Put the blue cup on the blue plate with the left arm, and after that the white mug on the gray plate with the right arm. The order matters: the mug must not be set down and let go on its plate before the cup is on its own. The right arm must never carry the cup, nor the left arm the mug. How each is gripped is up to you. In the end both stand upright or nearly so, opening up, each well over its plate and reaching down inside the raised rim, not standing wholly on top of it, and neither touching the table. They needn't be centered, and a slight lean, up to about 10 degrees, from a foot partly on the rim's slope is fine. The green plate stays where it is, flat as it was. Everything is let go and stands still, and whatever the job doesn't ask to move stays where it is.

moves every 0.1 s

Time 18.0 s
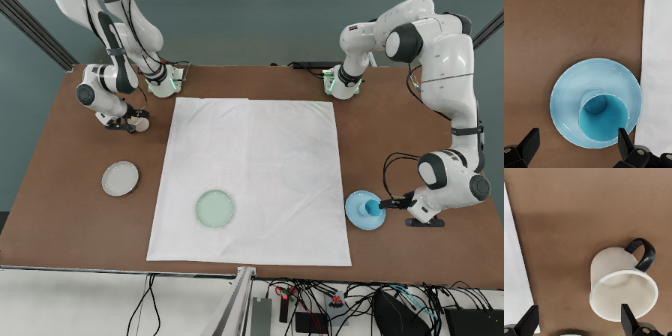C571 R352735403500595532400499504089e363594471 L641732284487599500401487502088e632624396

R495495502497497502500
R495495502497497502500
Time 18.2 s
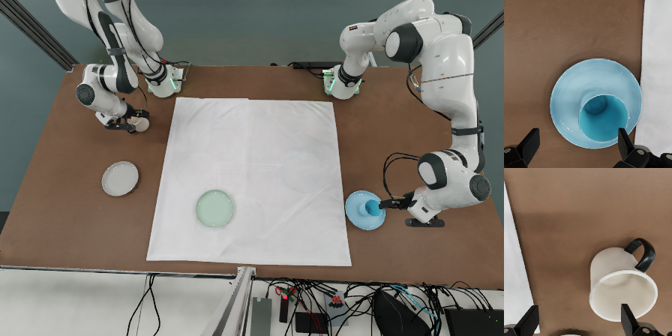C571 R352735403500595532400499504089e363594471 L641732284487599500401487502088e632624396

R495495502497497502500
R496495503497498501500
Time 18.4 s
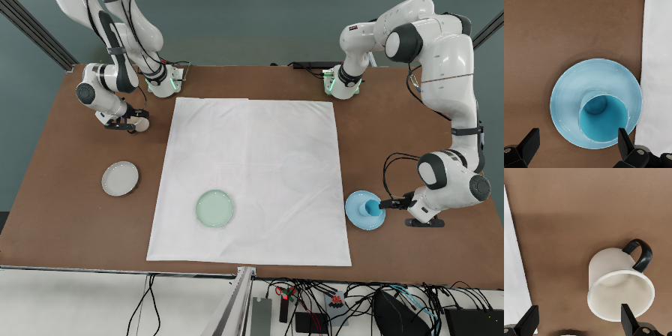C571 R351735403499595531400498503089e364594473 L641733284487599500401487502088e632624395

R497496503
R498498502
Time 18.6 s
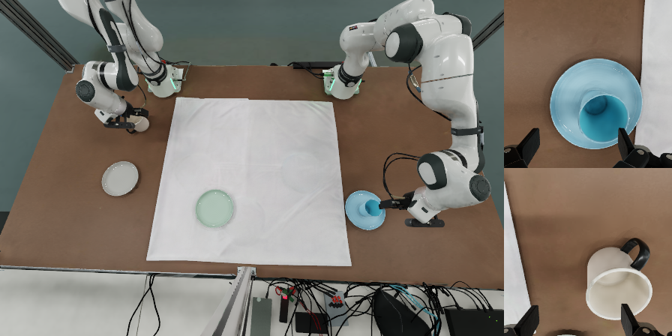C571 R351734404498595530400497502089e364594475 L641733284487599500401487502088e632624395

hold
hold
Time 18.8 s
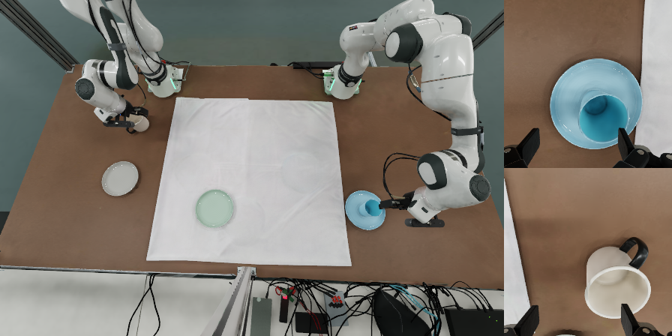C571 R350734404498596529400497502089e364594476 L641733284487599500401487502088e632624395

R501502499
R500502499
R500502499
R500502499
R500502499
R500502499
R500502499
R500502499
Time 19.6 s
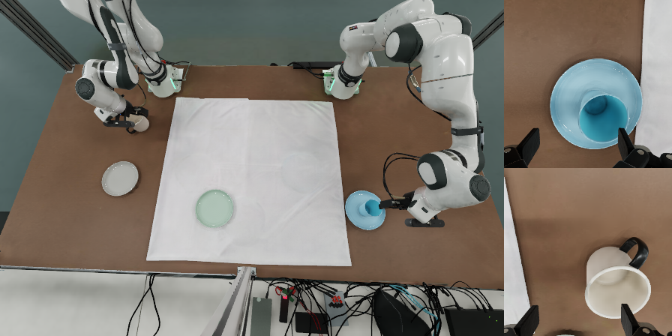C571 R351734404498596529400497502089e364594476 L641733284487599500401487502088e632624395

R495512505501500500460
R490522511501500500460
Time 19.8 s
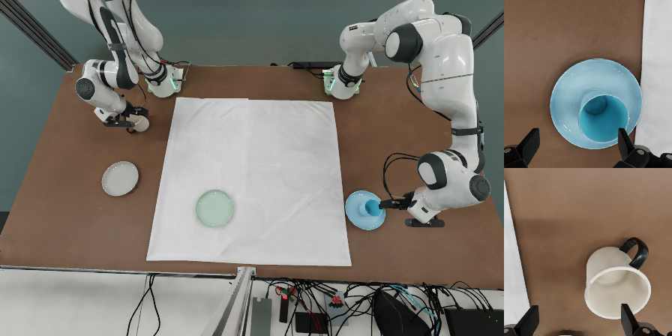C571 R350734404498596529400497502082e364594476 L641733284487599500401487502088e632624395

R489535516501500500460
R491544519501500500470
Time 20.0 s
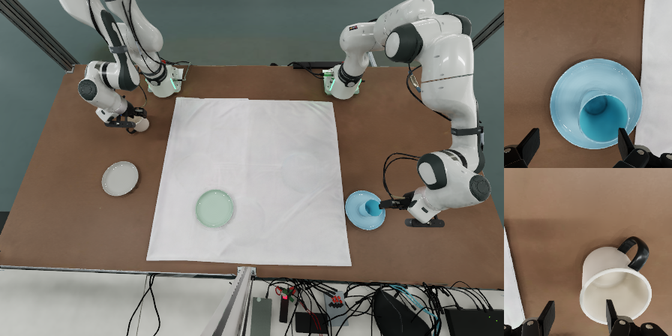C571 R349739406497596528400497501054e364594473 L641733284487599500401487502088e632624395

R494539516501500500485
R497531512
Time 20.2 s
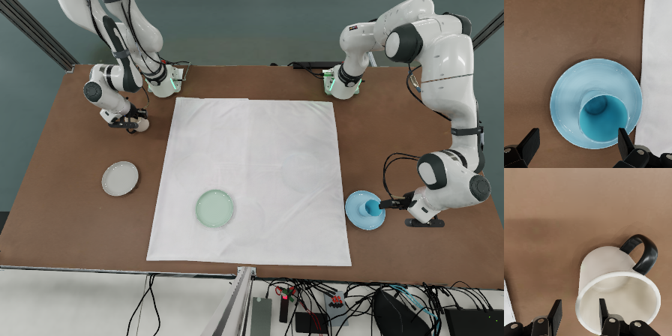C571 R348744408497596528400497501045e364594470 L641733284487599500401487502088e632624395

R498519506
R498511502
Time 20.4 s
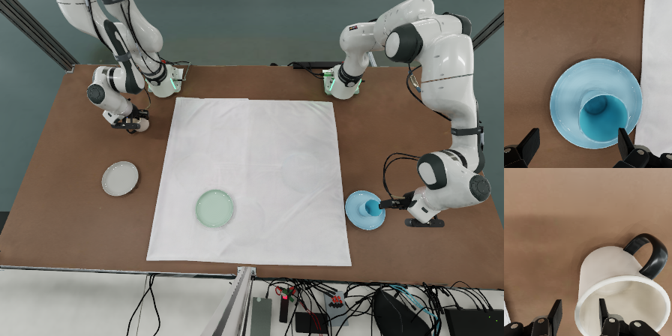C571 R348748410497596529400497501044e363594466 L641733284487599501401487502088e632624395

R497506501
R497503501
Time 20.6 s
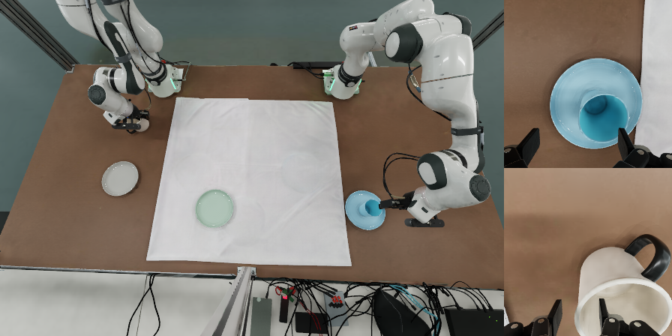C571 R348749410497596529400497500044e363594465 L641733284487599501401487502088e632624395

R497502501
R497502501
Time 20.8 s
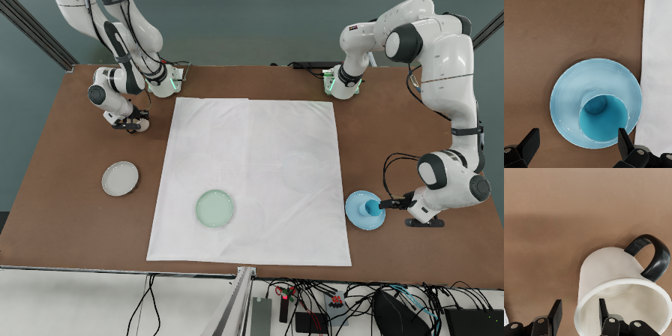C571 R348749410497596529400497500044e363594465 L641733284487599501401487502088e632624395

R498502501500502500460
R498501501500502500460
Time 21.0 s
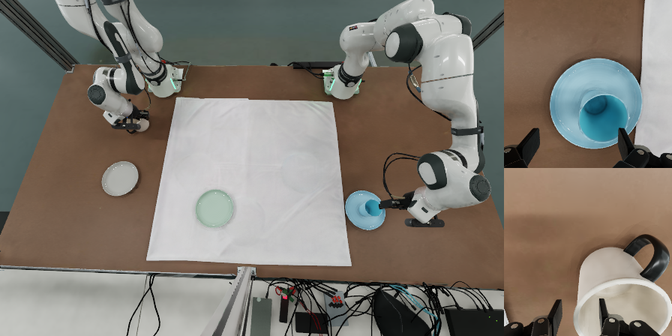C571 R348749410498596529400497501037e363594465 L641733284487599501401487502088e632624395

R498501501501501500460
R499501500501501500471
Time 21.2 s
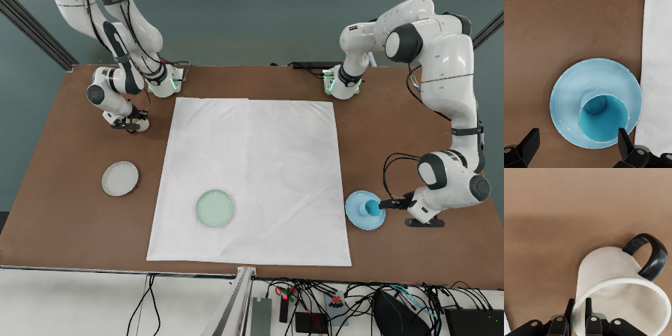C571 R347749410498596529400497501015e362594465 L641733284487599501401487502088e632624395

R500501500500500500485
R501501500501500500492
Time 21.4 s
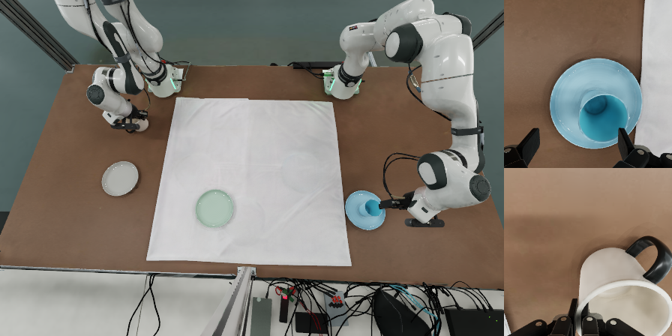C571 R347749410498596529400497501009e362594465 L641733284487599501401487502088e632624395

R501499500501500500492
R501498501501500500492
R501489501
R501481501
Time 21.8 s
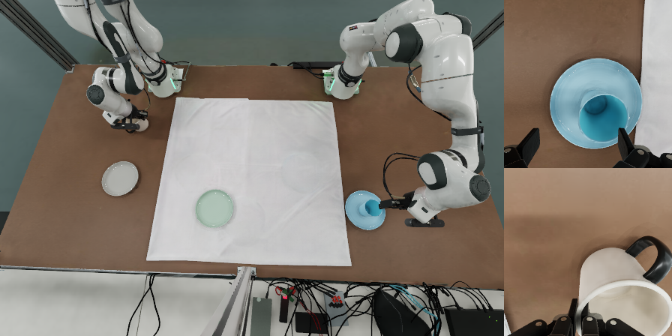C571 R347749410498596529400497501009e362594465 L641733284487599501401487502088e632624395

R501467501
R501452500
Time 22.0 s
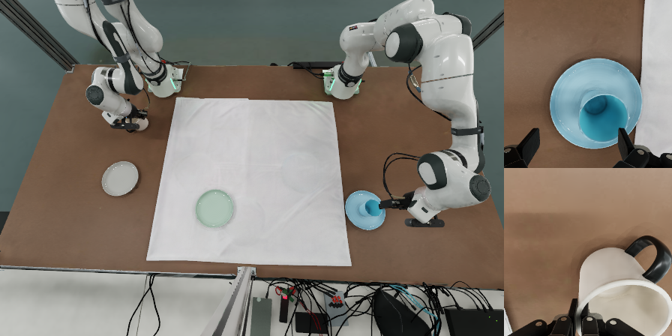C571 R347747411498595531400497502009e363594467 L641733284487599501401487502088e632624395

R502455498
R503463497497500500492
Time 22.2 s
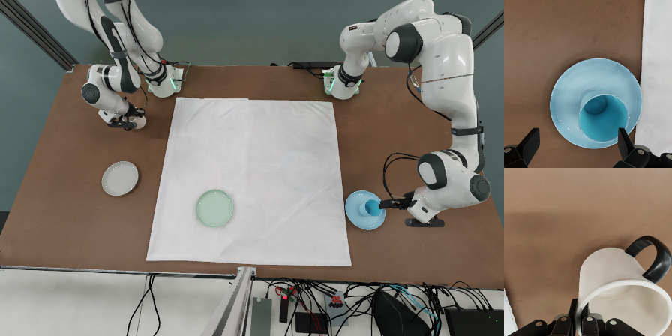C571 R346742410497595532400496502009e363594471 L641733284487599501401487502088e632624395

R505475499497500499492
R506483502
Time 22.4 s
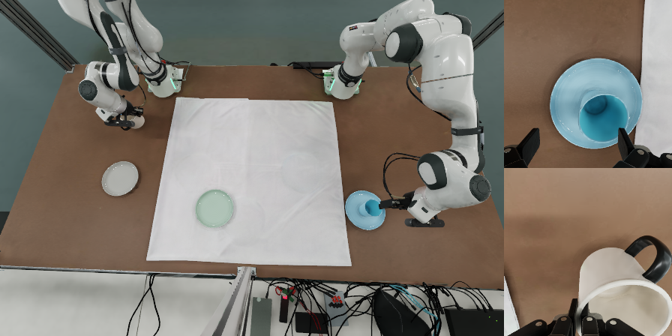C571 R346740409497595530400496502009e364594474 L641733284487599501401487502088e632624395

R506488503
R506489504
